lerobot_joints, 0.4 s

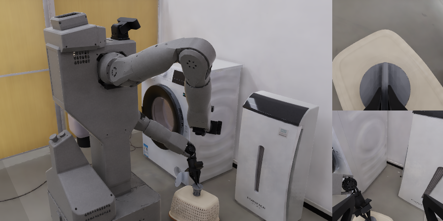R joints 13 -113 41 129 -76 37 -9, 406 -365 664, 82 46 -34, 49 -87 0, 85. L joints 26 -7 -46 -34 -24 -9 58, 441 -238 241, -28 -68 -67, -95 32 8, 8. Camera -671 -1415 1294, 56 75 -34, 80 -60 0
{"right_j1.pos": 13.3, "right_j2.pos": -113.2, "right_j3.pos": 41.3, "right_j4.pos": 128.7, "right_j5.pos": -76.5, "right_j6.pos": 37.0, "right_j7.pos": -8.7, "right_grip.pos": 94, "left_j1.pos": 25.8, "left_j2.pos": -7.3, "left_j3.pos": -46.1, "left_j4.pos": -33.7, "left_j5.pos": -23.5, "left_j6.pos": -9.3, "left_j7.pos": 58.5, "left_grip.pos": 9}

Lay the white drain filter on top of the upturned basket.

{"right_j1.pos": 13.3, "right_j2.pos": -113.2, "right_j3.pos": 41.3, "right_j4.pos": 128.7, "right_j5.pos": -76.5, "right_j6.pos": 37.0, "right_j7.pos": -8.7, "right_grip.pos": 95, "left_j1.pos": 27.3, "left_j2.pos": -7.0, "left_j3.pos": -49.9, "left_j4.pos": -32.4, "left_j5.pos": -19.0, "left_j6.pos": -9.8, "left_j7.pos": 57.2, "left_grip.pos": 1}
